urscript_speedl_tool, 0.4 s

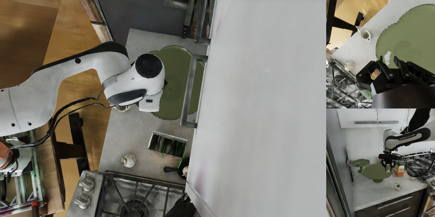R -45 935 218, -3 100 -1, 74 3 67, 46. Camera 1071, 0 98 19, 100 0 0

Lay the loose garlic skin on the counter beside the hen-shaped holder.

speedl(in_tool([-0.001, -0.001, 0.017, -0.01, 0.00, 0.01]), a=5)
rq_move(120)
